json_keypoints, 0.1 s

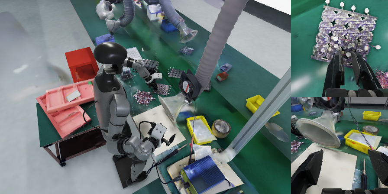R 171 -279 162, 89 39 -25, 39 -92 -3, 80. L 332 121 16, 49 -24 -84, -45 -89 -1, 16. Camera -109 -632 892, 28 60 -74, 90 -43 0
{"right": {"points": [64.9, -325.3, 192.5, 151.5, -232.8, 163.9, 190.9, -324.4, 160.8]}, "left": {"points": [273.6, 149.7, 116.6, 324.3, 104.9, 15.9, 340.4, 136.8, 16.1]}}

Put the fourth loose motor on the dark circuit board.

{"right": {"points": [64.9, -325.2, 192.6, 151.5, -232.6, 164.1, 190.9, -324.2, 161.1]}, "left": {"points": [277.1, 146.7, 122.8, 329.4, 99.8, 23.7, 346.3, 133.2, 23.9]}}
